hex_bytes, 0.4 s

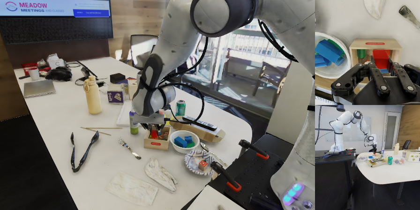R -3 554 753, 12 98 12, -97 10 21, 29. Camera 648, 1 46 89, 100 -2 0

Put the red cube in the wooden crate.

80C80A89D8077FE7FFFFE
